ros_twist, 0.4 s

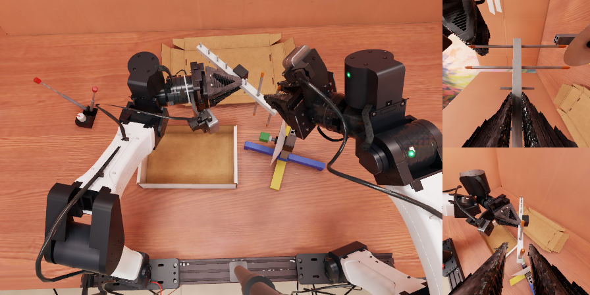R 311 -75 379, 59 62 -51, 72 -69 -1, 31. L 377 -2 307, 12 -99 -1, -1 1 -100, 14. Camera 38 30 885, 33 0 -95, -3 -100 -1

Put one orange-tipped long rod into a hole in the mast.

right_twist: {linear: {x: -0.011, y: 0.004, z: 0.001}, angular: {x: 0.00, y: 0.00, z: 0.00}}
right_gripper: {position: 0.027}
left_twist: {linear: {x: 0.000, y: 0.000, z: 0.000}, angular: {x: 0.00, y: 0.00, z: 0.00}}
left_gripper: {position: 0.000}
